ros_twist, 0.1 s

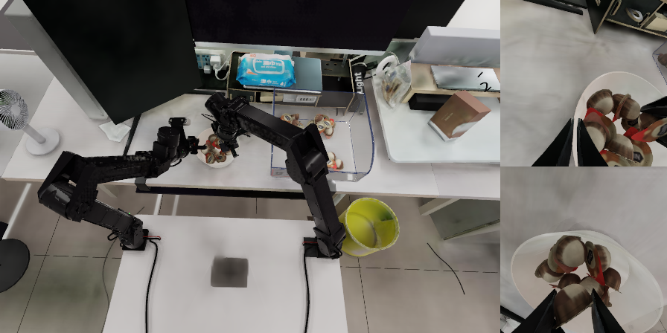R 337 54 70, 18 23 -96, -86 -43 -26, 33. L 346 148 57, 73 -35 -59, -19 -93 32, 5. Camera -177 -49 890, 46 0 -89, 4 -100 2

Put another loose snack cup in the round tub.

right_twist: {linear: {x: 0.013, y: 0.022, z: -0.048}, angular: {x: 0.00, y: 0.00, z: -0.03}}
right_gripper: {position: 0.015}
left_twist: {linear: {x: 0.000, y: 0.000, z: 0.000}, angular: {x: 0.00, y: 0.00, z: 0.00}}
left_gripper: {position: 0.000}
